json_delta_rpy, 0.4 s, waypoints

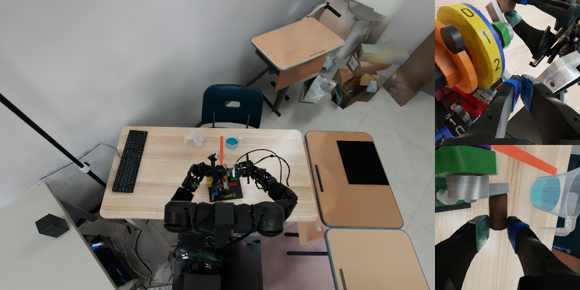R 381 -104 81, 57 44 -69, 74 11 67, 17. L 305 -32 144, 21 -74 -63, -15 -67 73, 0. Camera -172 31 1268, 50 0 -87, 3 -100 2

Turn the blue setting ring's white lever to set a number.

{"right": {"position": {"x": 0.3, "y": -0.2, "z": 0.0}, "grip": 0.00}, "left": {"position": {"x": 0.1, "y": 26.4, "z": 18.9}, "rotation": {"roll": 6.2, "pitch": -1.0, "yaw": -6.6}}}
